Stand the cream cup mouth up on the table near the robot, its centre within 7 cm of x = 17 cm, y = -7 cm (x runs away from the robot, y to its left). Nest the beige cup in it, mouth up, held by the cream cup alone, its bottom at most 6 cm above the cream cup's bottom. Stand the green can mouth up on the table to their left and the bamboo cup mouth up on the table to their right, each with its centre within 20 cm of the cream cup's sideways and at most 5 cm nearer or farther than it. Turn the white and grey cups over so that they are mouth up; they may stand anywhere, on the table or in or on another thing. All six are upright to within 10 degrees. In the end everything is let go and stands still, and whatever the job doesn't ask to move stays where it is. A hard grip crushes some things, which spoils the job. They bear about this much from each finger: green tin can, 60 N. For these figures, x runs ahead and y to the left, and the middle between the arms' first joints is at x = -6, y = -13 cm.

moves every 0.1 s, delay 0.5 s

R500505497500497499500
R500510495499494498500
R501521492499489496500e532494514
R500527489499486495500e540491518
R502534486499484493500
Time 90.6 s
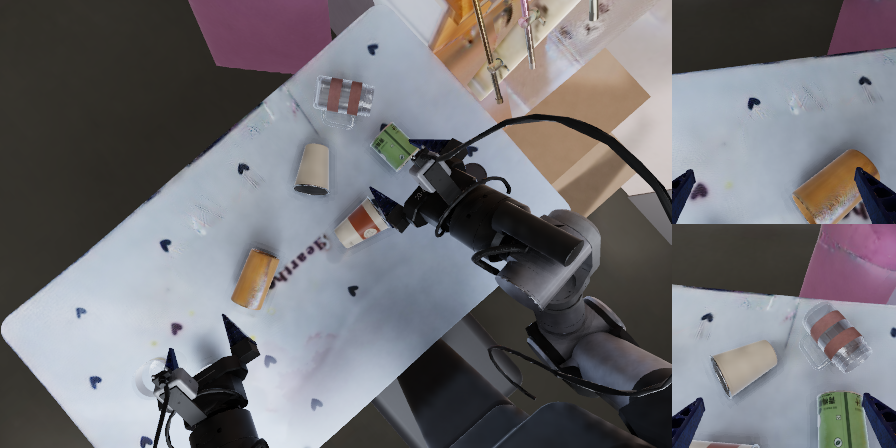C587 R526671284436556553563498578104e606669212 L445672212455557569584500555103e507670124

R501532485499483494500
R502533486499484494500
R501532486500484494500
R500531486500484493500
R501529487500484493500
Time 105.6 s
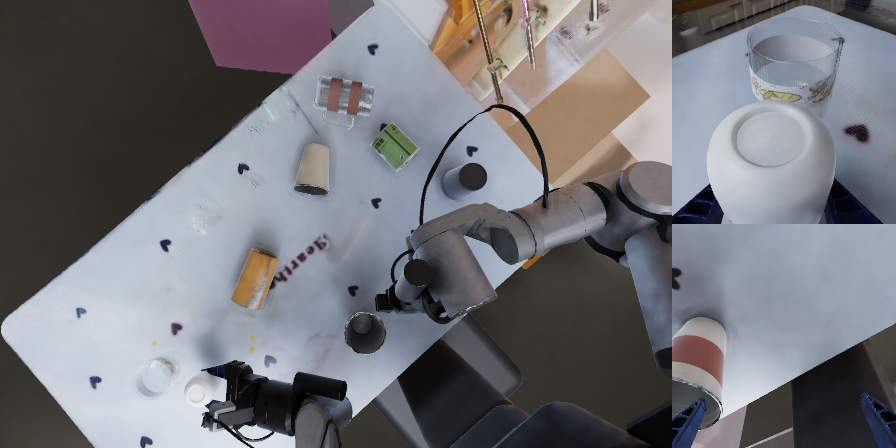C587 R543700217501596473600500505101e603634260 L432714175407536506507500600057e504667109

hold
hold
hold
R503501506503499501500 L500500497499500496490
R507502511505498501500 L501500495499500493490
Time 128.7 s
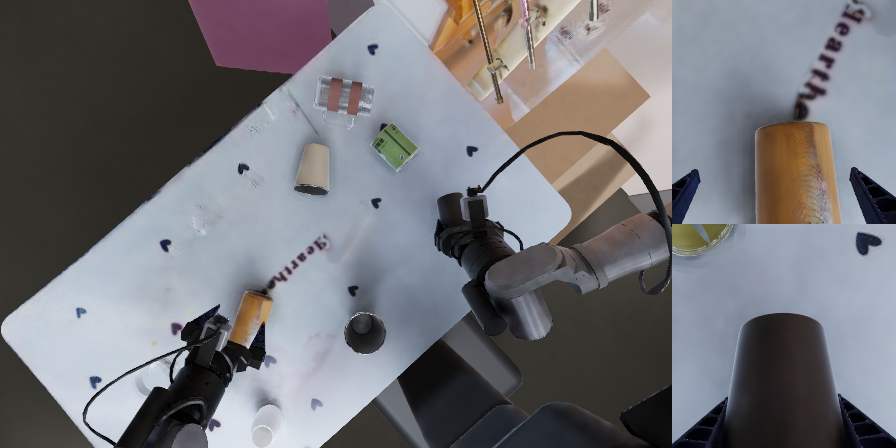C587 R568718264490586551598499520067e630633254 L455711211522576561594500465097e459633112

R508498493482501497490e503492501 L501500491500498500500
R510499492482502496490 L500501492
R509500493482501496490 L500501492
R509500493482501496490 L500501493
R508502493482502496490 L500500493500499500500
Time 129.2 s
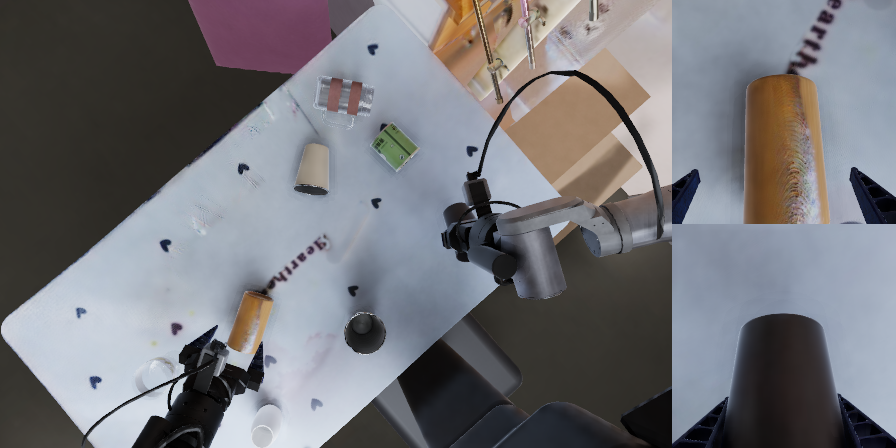C587 R572715257496599515598500521067e632620259 L454711201521576561594500467097e460629103

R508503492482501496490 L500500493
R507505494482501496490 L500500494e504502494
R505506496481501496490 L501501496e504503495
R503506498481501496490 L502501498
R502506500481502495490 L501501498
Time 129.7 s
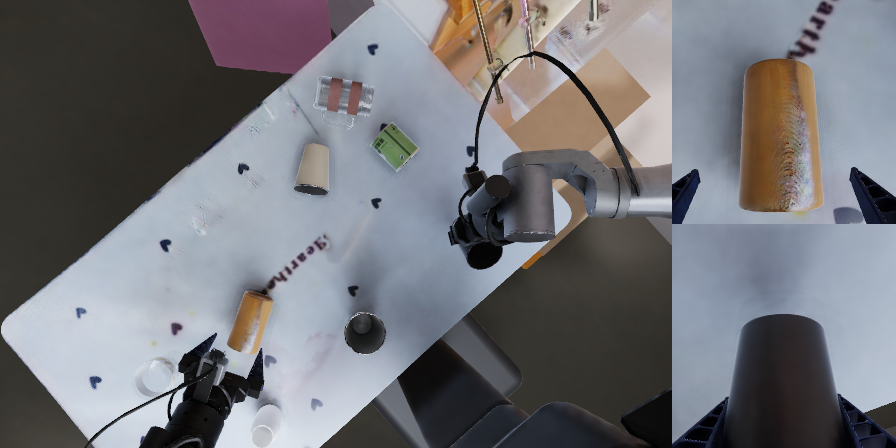C587 R577715251504598480598500521067e630620260 L454711198520576561595500469097e461628100

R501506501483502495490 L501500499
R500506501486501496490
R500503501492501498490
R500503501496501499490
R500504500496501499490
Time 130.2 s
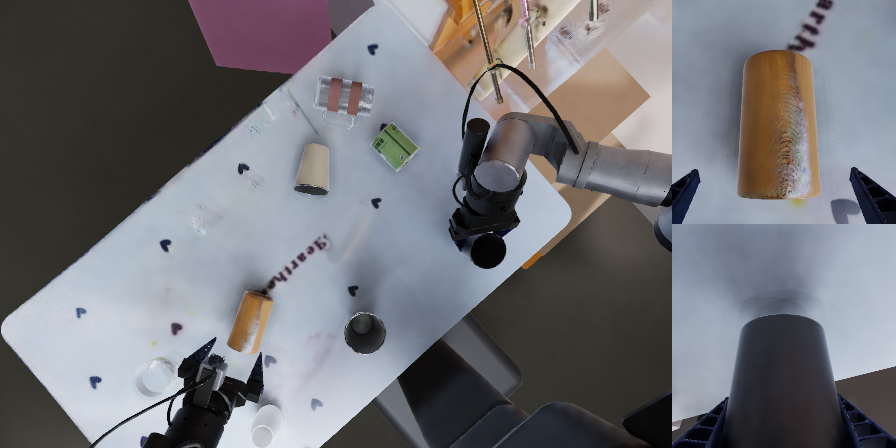C587 R579718248510584447598501521067e620629260 L454711196520576562595500469098e462628098

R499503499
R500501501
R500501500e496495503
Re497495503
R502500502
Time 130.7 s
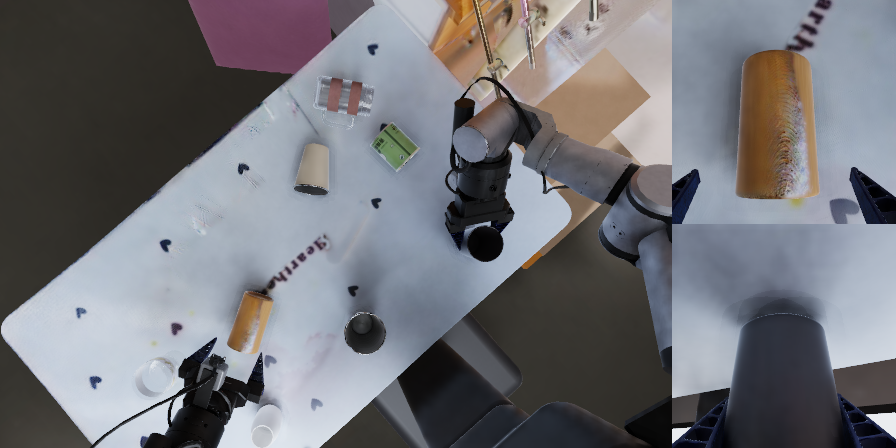C587 R579721248513575435598501520067e608635259 L454711196520576562595500469098e462628098

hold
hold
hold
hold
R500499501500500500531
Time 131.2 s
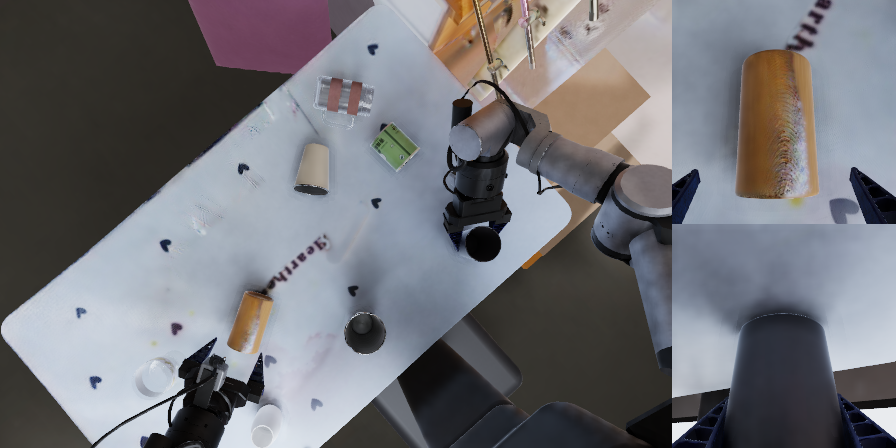C587 R579722248512574434598501519067e605635260 L454711196520576562595500469098e462628098

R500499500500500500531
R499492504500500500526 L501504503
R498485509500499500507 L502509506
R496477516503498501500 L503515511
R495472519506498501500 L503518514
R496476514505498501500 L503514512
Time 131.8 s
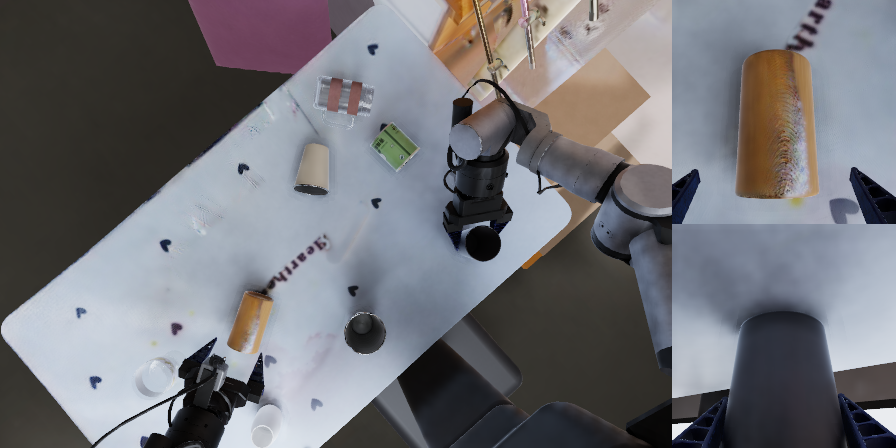C587 R579722248512575435598501519081e605635260 L454711196520576562595500469098e462628099

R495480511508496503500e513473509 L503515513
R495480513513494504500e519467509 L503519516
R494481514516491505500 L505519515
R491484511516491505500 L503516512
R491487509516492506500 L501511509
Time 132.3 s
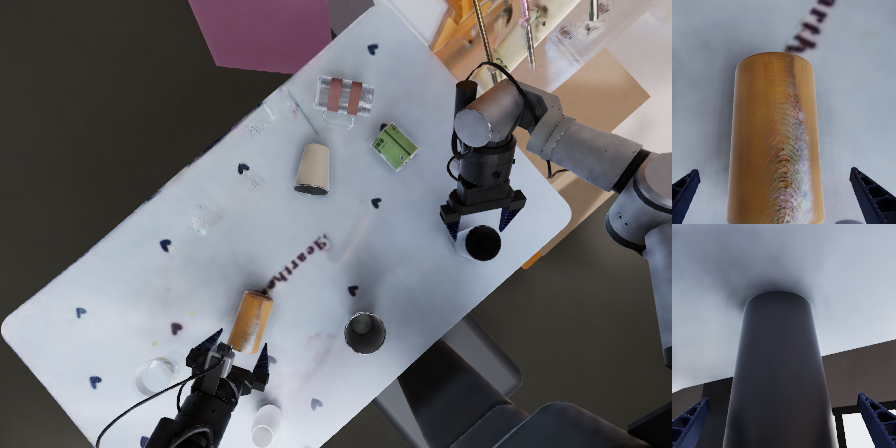C587 R578711255514578439598500522097e609627263 L456717201520576561595500469098e463634103

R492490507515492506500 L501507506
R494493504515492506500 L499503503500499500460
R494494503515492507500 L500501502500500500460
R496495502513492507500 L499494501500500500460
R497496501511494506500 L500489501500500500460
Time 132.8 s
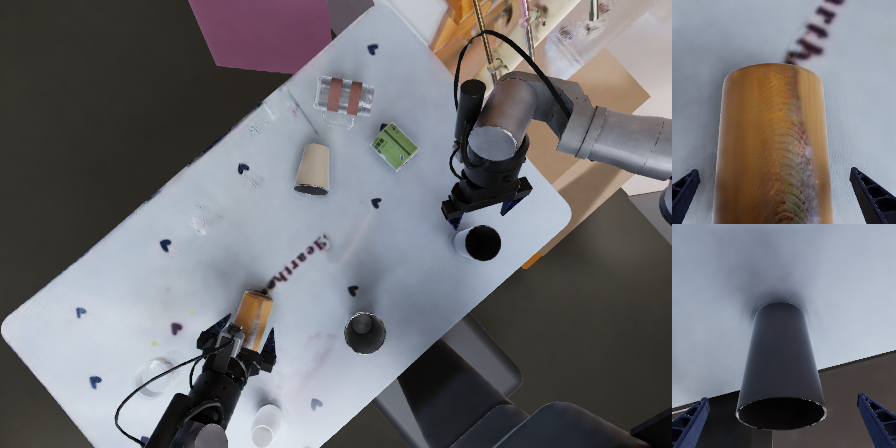C587 R576703262513591461595500531097e616615266 L458725206520576562595500469098e464640109

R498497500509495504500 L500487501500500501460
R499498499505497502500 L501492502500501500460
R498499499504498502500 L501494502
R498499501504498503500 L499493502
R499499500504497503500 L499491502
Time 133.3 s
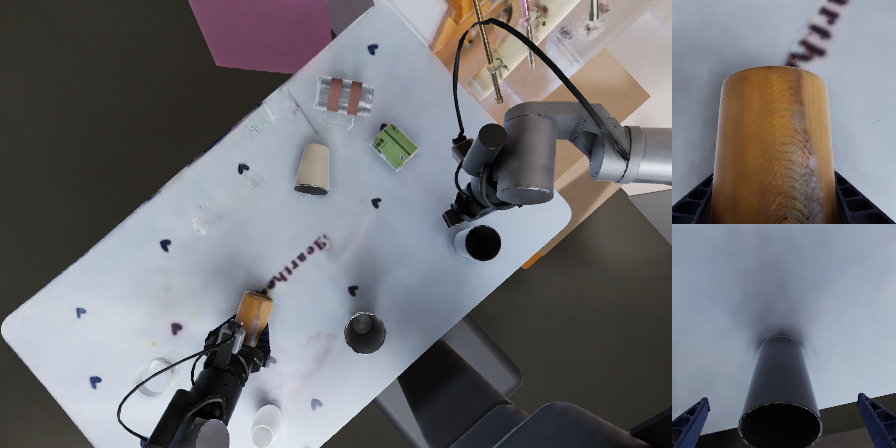C587 R573700265505599490590500544097e625606265 L458725207519577561596500470068e464640110

R499499501505497503500 L500491503
R498498500504498503500 L500492502
R499498500503498502500 L499495502
R499498501503498501500 L499497502
L500499502
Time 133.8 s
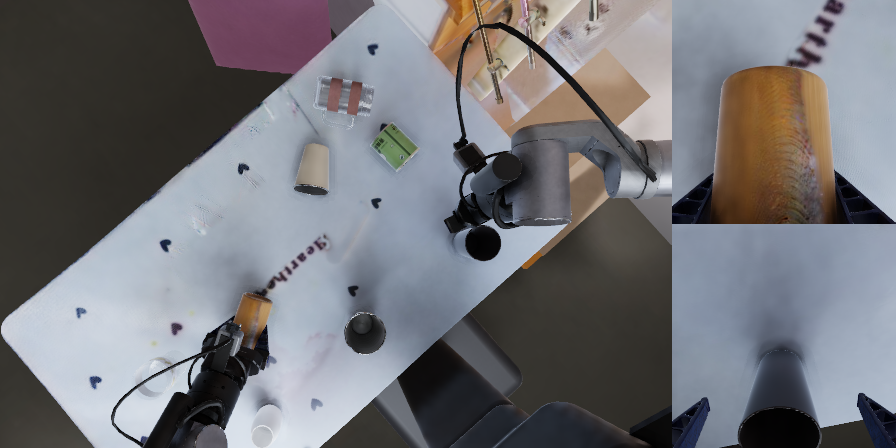C587 R572699266500600499588500548097e628603264 L458721207520577561595499470068e463638109

L500499502
L500499502
L499498502
L499499501
hold
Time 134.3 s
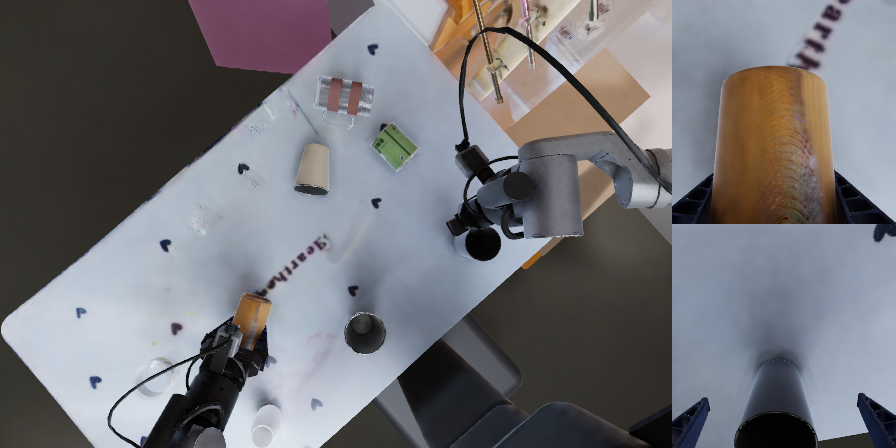C587 R572698266498600504586500551097e630602263 L458720207520577561595500470068e463637109

hold
hold
hold
R496502504501500501500 L505494502498497501490
R492504508503499502500 L510489503496494502490
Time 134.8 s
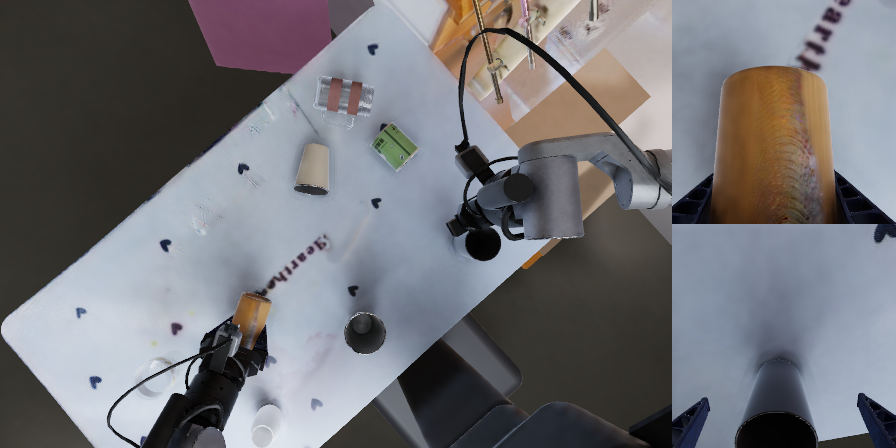C587 R572698266497600505586500551097e630602263 L458720207520577561595500470068e462637109

R486507515505497504500 L521480507495492502490
R483510518507496505500 L527476507492490502490
R488508514505498503500 L523479507495494502490
R488508514505498503500 L523480508494493501490
R483510521508496505500 L525480506490488501490
R488508513505497503500 L521482510495493501490
R489508512505498503500 L522487508494493500490
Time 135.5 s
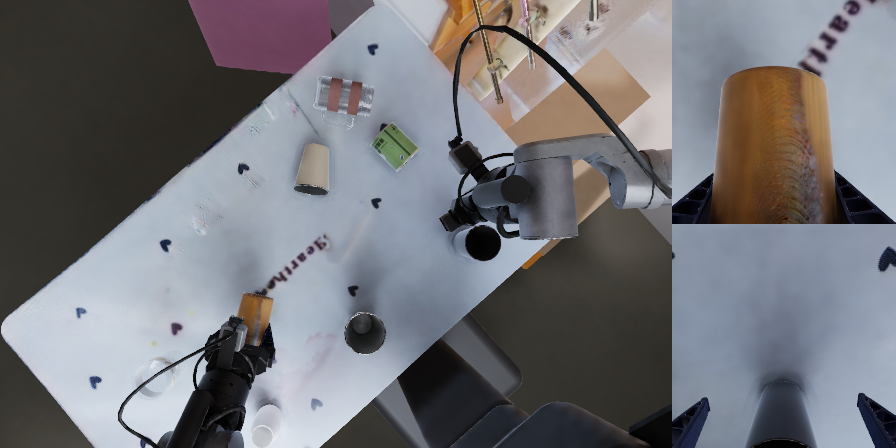C587 R566700272491599512584501554097e629604263 L463713209509583555599500484068e461635110

R483510520508496505500 L525488505490487500490
R483511519508495506500 L535484512490487499490
R485510517508496506500 L534488511490486499490
R487509515508496507500 L534491511490486499490
R488509514508495507500 L533494510489486498490
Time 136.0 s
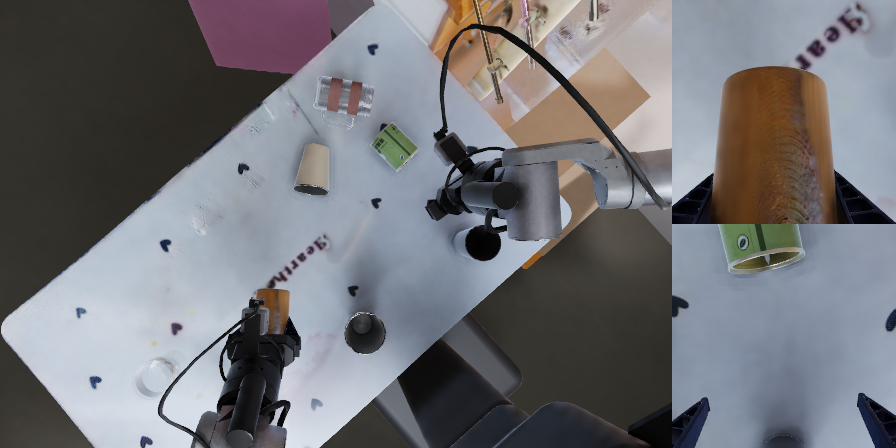C587 R560703279485597521582500558097e627607264 L472706211500589546600500499068e461637119

R492508511508496506500 L533496510489485497490
R493507508507496507500e509513493 L532497509489485497490e516492547
R495506504507495507500e512512492 L533498509489485496490e515488543
R496504504507495507500 L530499510489485496490
R496503502507495507500 L532501509490485495490
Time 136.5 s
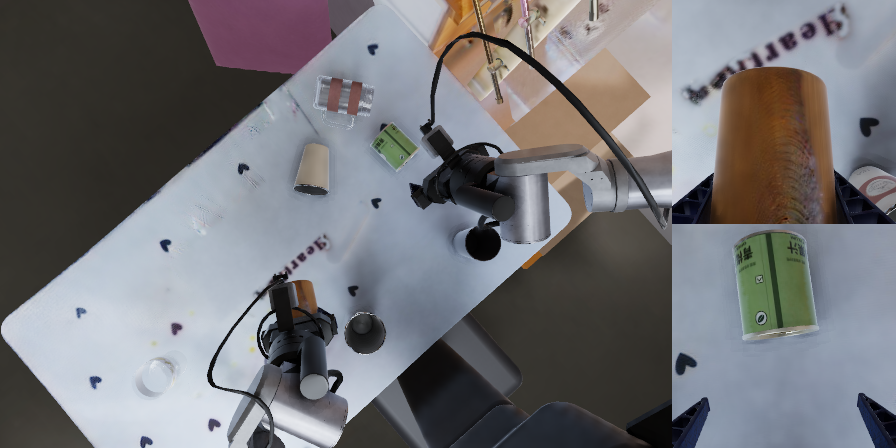C587 R551707289471589534576500565097e627612263 L489701216493596527596500526068e466642142

R497503503507496508500 L532501509490485494490
R497504502506496507500 L533500509490485493490e518487527
R497504503506496507500 L533501510491484493490e515485525
R498503504504498505500 L530502511492484494490
R500504502502499502500 L533503509492485492490
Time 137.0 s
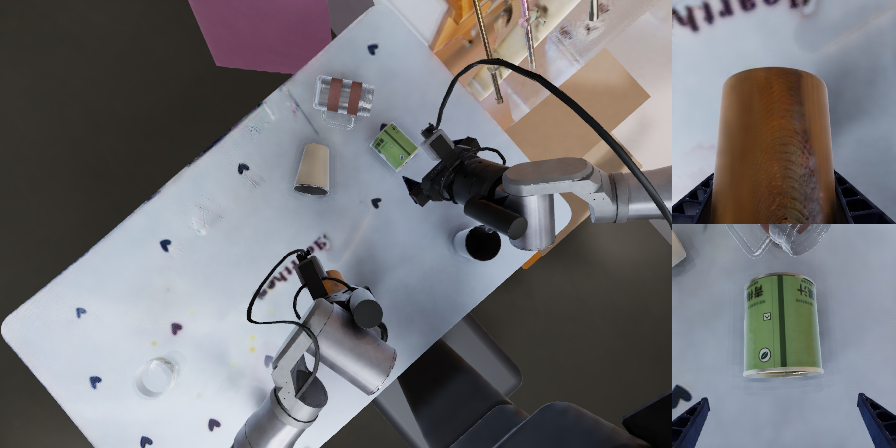C587 R547709294454577544570500572097e632617260 L508699221498600504584500555068e477640166

R499501502 L533504509492484491490
L533504510493484491490e514492513
L533506510493484490490e510492511
Re500502499 L515505506496491496490e504494506
L517506504496491495490
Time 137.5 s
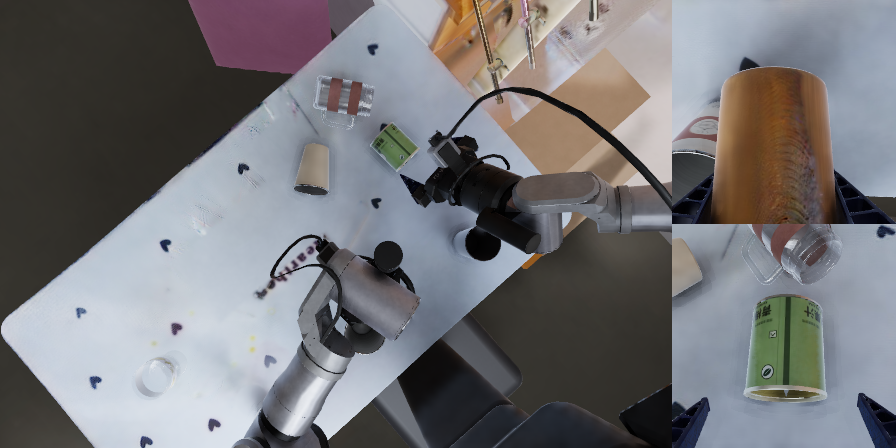C587 R545710295444567548565500576097e636621256 L526700226513599489566500576068e487637177

Re500501500 L512504504498493496490e502496503
Re500501500 L506502501499497498490e497494502
Re500501500 L496502500e495492502
L512506504498494496490
Re500500500 L511506504498494497490e503499502
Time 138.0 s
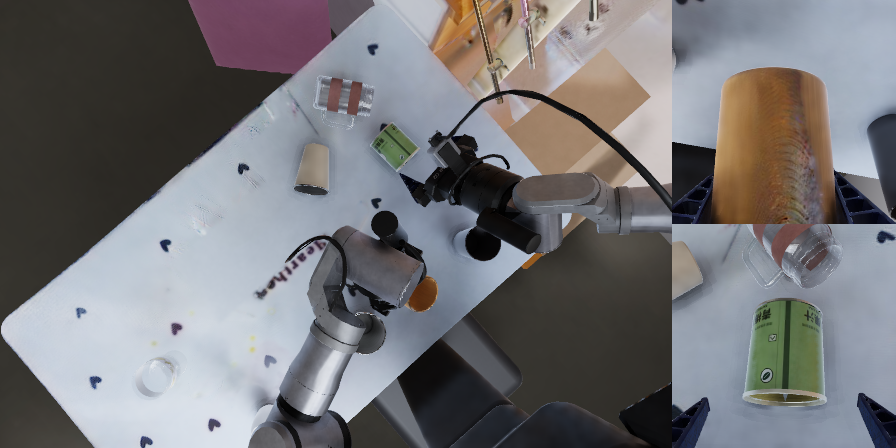C587 R545710296444567548565500576097e637622256 L540702230530594485546500589068e493635182

Re500500500 L505504500499497499490e498495502
Re500500500 L497502500e495492502
Re500500500 L498501499e496493502
L513505503498494496490
Re500500500 L512506504498494496490e504501501
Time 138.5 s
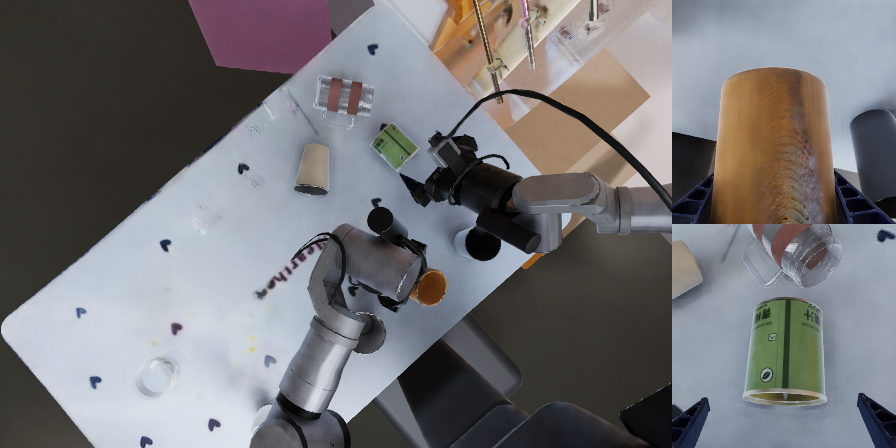C587 R545710295444567548565500576097e637622256 L545703231537592485540500592068e494633183

L515510503497490493490
L516515506497486491490
L517519503497484488490
L513519502497484488490
L505512500498490493490
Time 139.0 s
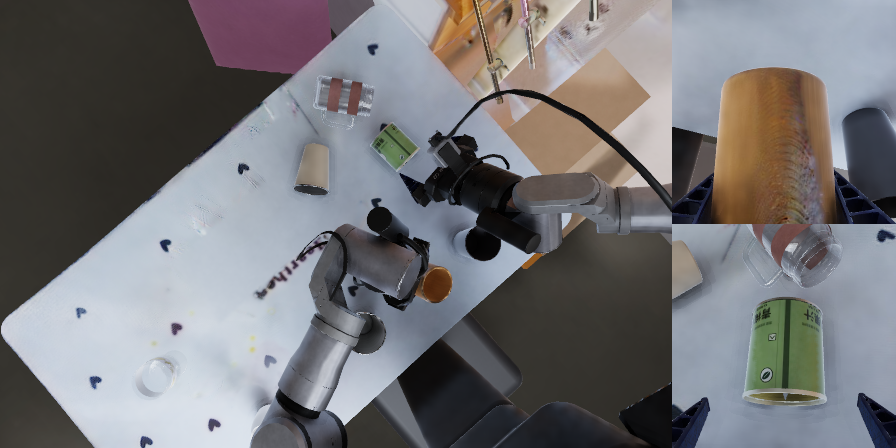C587 R545710296444567548565500576097e637622256 L549705232541590485534500594068e494633183

L503510500499490492490e490507490
L503510502500487490490e487510485
L498512498499491495490
L502506498499490492490
L502505500500486489490
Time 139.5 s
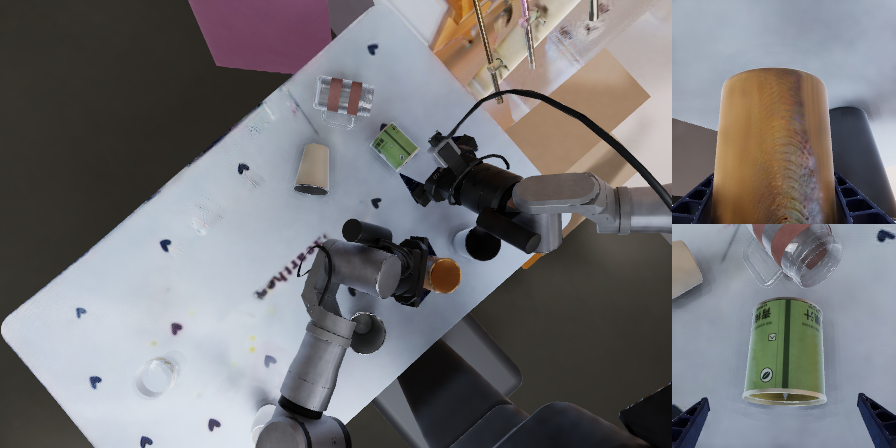C587 R545710296444567548565500576097e637622256 L555712234557582493512500599068e493640178

L499509498500486490490
L503506499501490491490
L503503500500494494490
L501504499499496498490e496500497
L500505500e496498500
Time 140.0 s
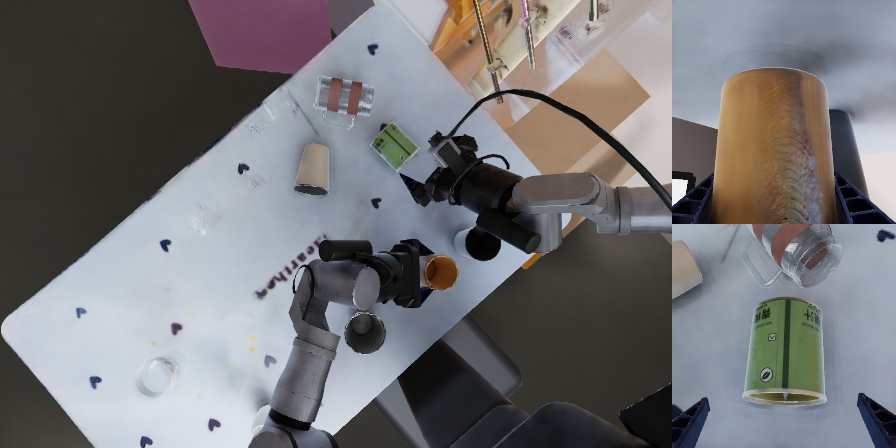C587 R545710296444567548565500576097e637622256 L555716235568573505494499600068e490645173

L499505499500500500490
L500503500
L500503500
hold
hold
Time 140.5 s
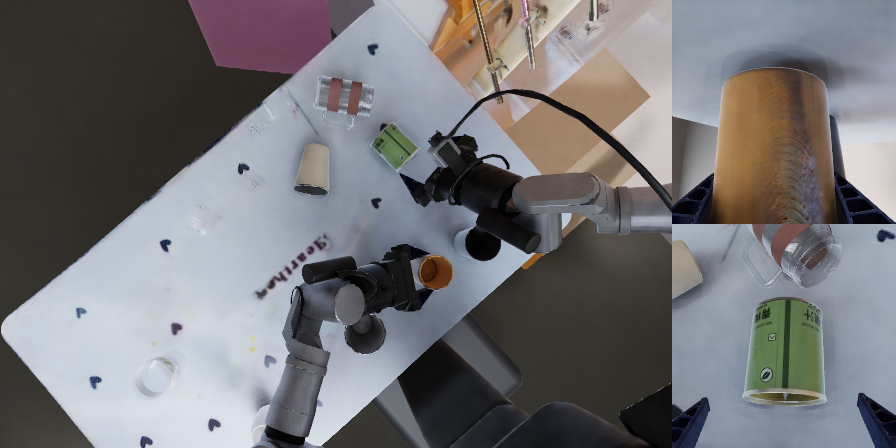C587 R545710296444567548565500576097e637622256 L556718235573566515480500598068e488650165

hold
hold
hold
hold
hold
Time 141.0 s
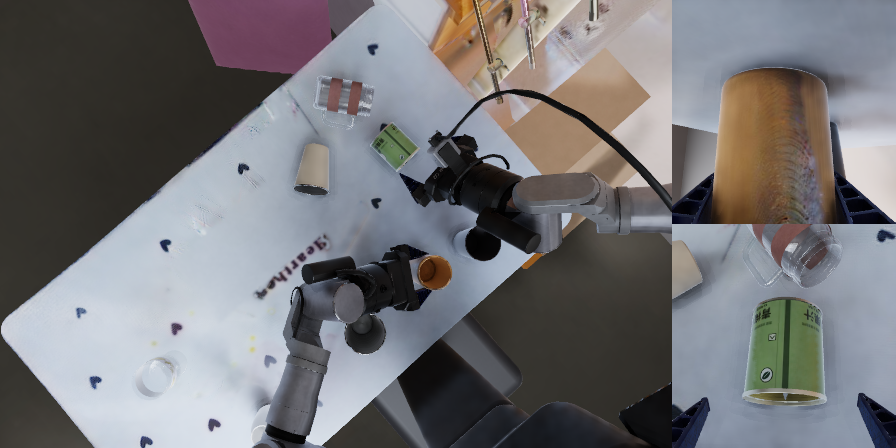C587 R545710296444567548565500576097e637622256 L555720235573566515481499598068e488650165

hold
L499500500500500500529
L499500500500500500529
R497505503500501500500 L494493499500500500524
R494509506 L489486498500500500506
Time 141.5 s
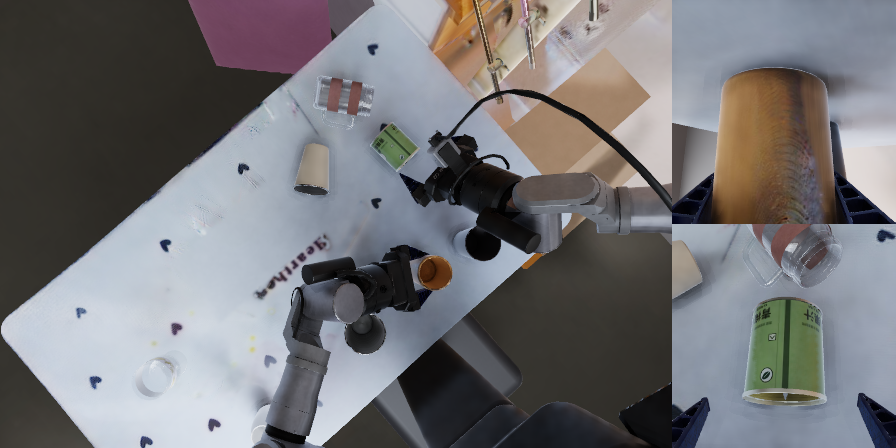C587 R545710296444567548565500576097e637622256 L556720235574566515480500598068e488650165

R491513509500502500500 L483478498501499500500
R489515511500503500500 L480473497
R490513509 L483477498501499500500
R490514512500502500500 L480480500501497500500
R488518514500503500500 L474481500501495501500
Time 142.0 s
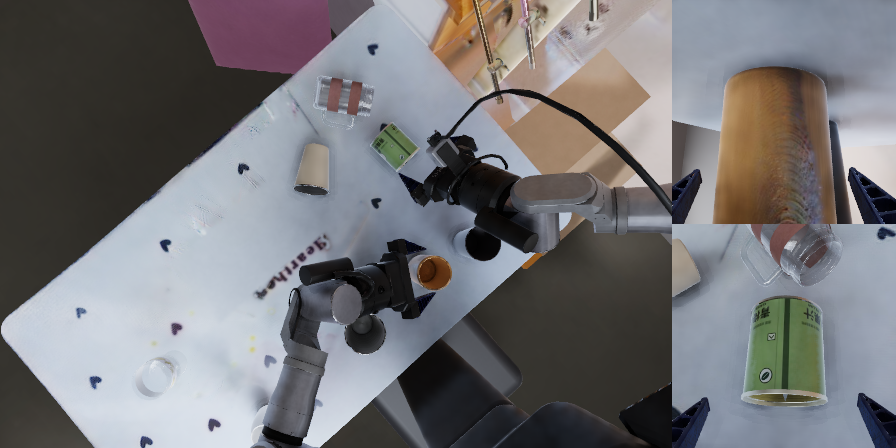C587 R544712296444568549566500575097e635624256 L553718234573566515480500598096e485649164

R488517513 L468485503501494501500
R489515511 L469490505501495501500
R493510508 L467494506500495501500
R495506505 L466495507501495501500
R497502503500500500460 L465496508501494501500
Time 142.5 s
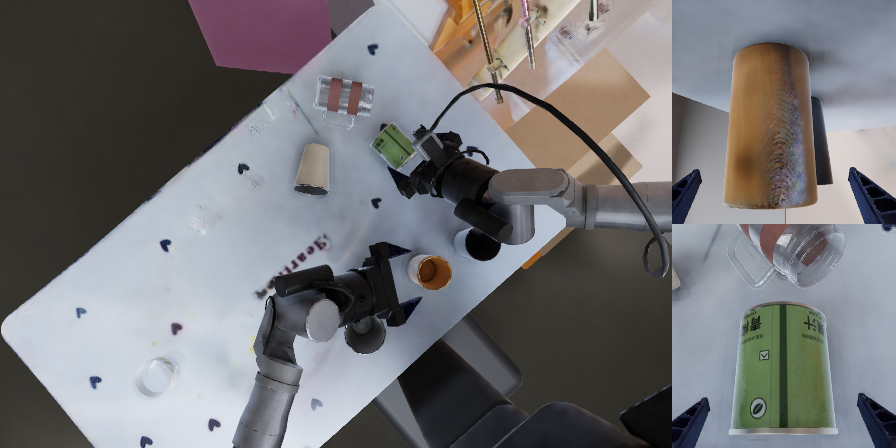C587 R540720301447568550569501572097e629631256 L543708234572566518476500597096e476645159

R497500501500500500460 L464497507500494501500
R498491501501500500460 L464497507500494501500
R499484501501500500460 L464496508501494501500
R498480501500500501460 L465496507501494501500
R497480501500500501460 L465496507500494501500
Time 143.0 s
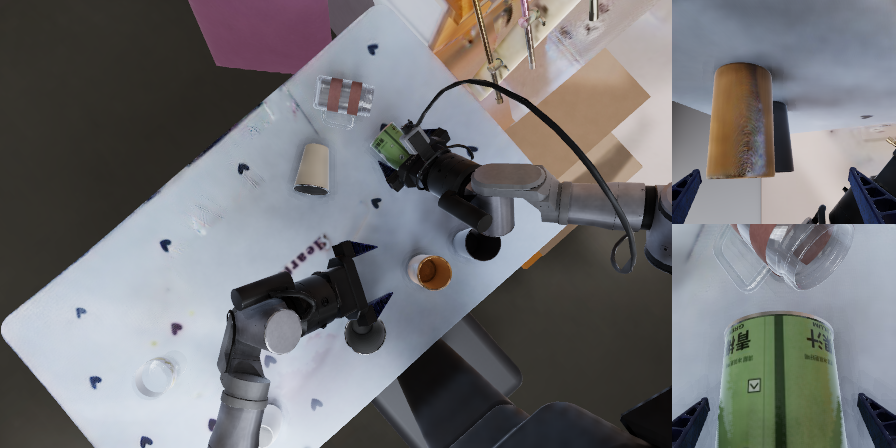C587 R536726305447568551570500571091e623636256 L526704236569567526467497594096e470641154

R497487501 L465496507500494501500
R497494500 L464496507500494501500
R499498500 L464496507500494501500
R499498501 L464495508500494501500
R499498501 L464496507500494501500
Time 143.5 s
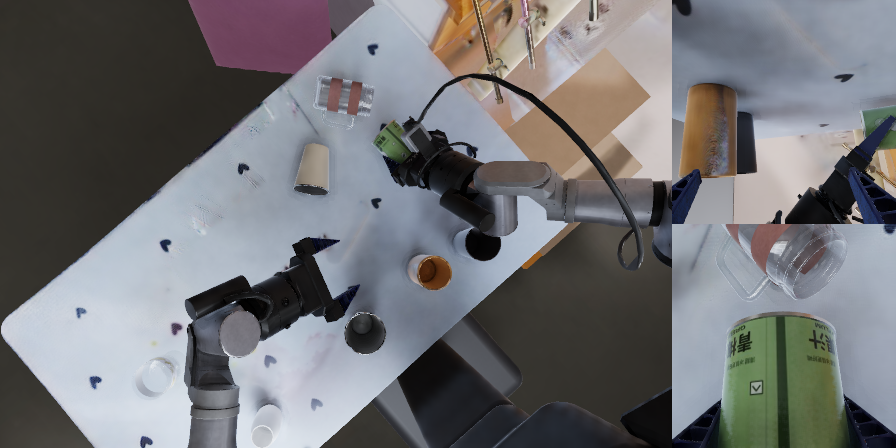C587 R536720305448568551571500571072e624633257 L507702240564569534456496590096e466638153

R499498501 L465496507500494501500e501498506
R499498501 L469497507500494501500e502499505
L473496507501493501500
L475497505500494501500
L478497504500494501500
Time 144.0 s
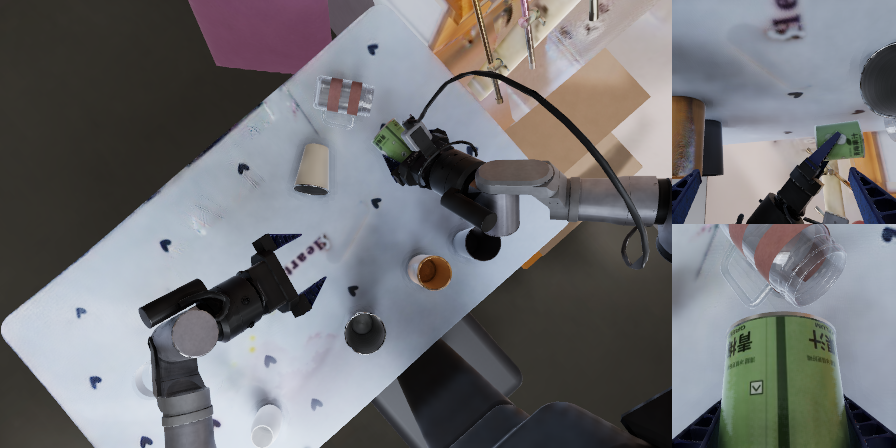C587 R536719305448568551570500571072e624632257 L488700243559570541447495585096e465635154

L488498503500496500500
L490499502500496501500
L489499502500496501500
L492499501
L494500501500496500500
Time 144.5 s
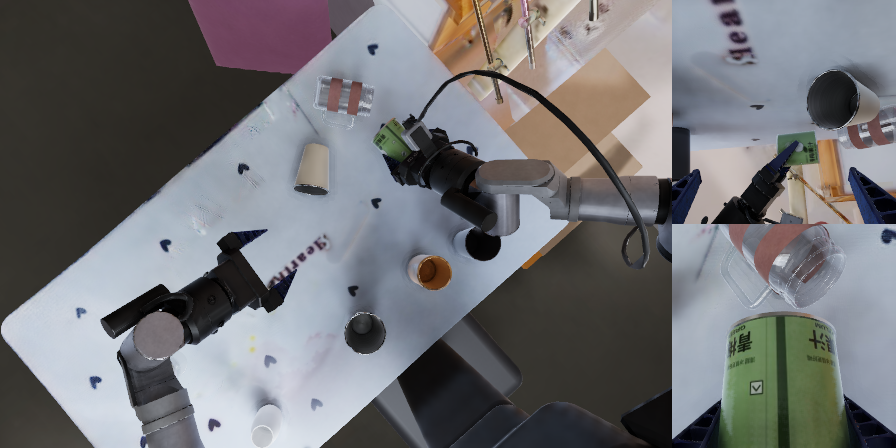C587 R536719305448568552570500571072e625632257 L476699246553571546440494580096e465633156

L494499502501495501500
L494500500500495501500
L495500500500495501500
L497501500500497501500
L498502499500498501500
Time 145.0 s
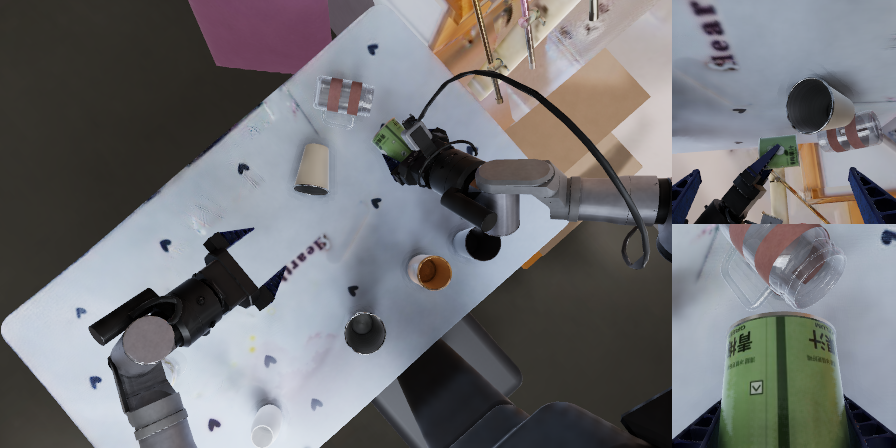C587 R535719305448568552570500571072e625632257 L470698247549571550434493575096e464632155

L496501500500497500500
L497501499
L498501500
L498500500
hold
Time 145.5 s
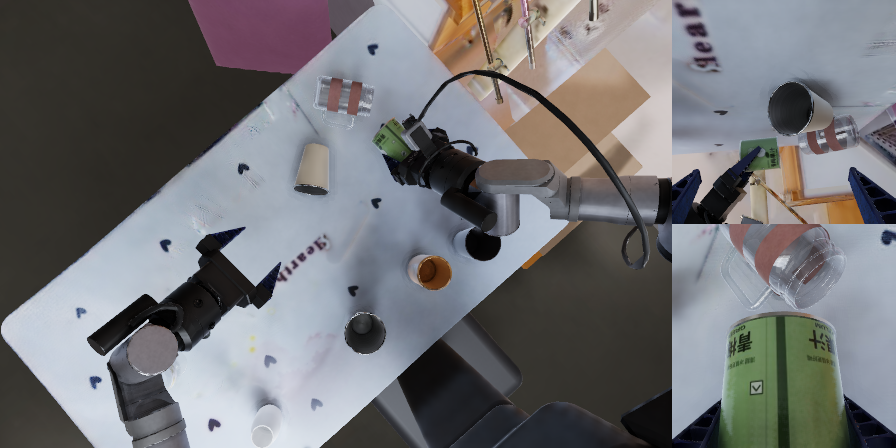C587 R535719305448568552570500571072e625632257 L467697248544572554429491570096e462633151

hold
hold
hold
R498495495499501499490
R496489490498502498490
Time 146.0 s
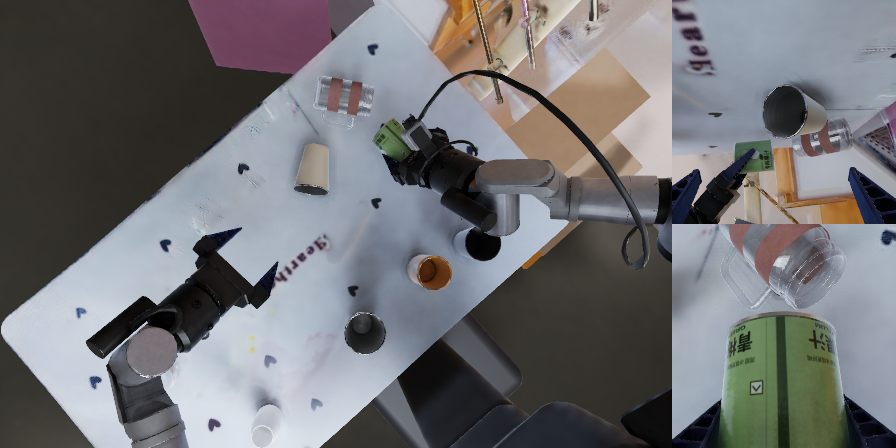C587 R535719305448568552570500571072e624631258 L466698248542572555427491568096e462633151

R492480480496504496490
R491474473494505494490
R487471470493505494490
R488472471493506494490
R486475471493506495490
R486477471492506496490
R487481471492506495490
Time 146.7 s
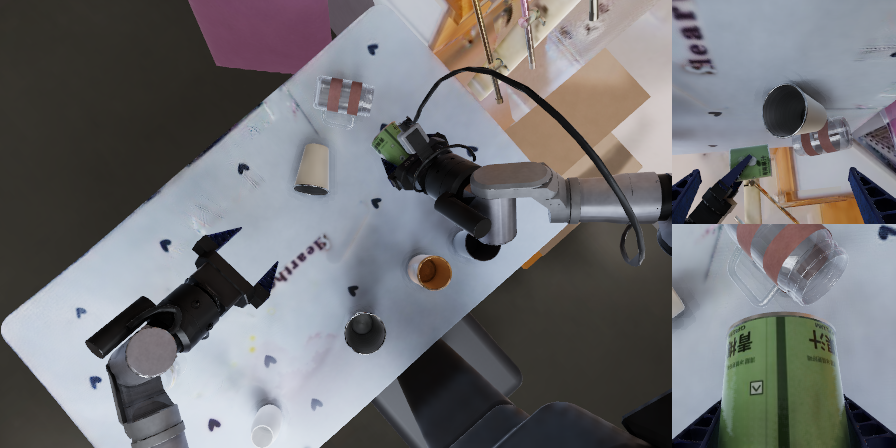C587 R534713300454572551574500567072e622629259 L466697248543572555427491568096e462633151

R487482471493506495490
R486485469492506495490e470508499
R487487469492507495490e469509497
R487491469492507496490
R487492469492507496490
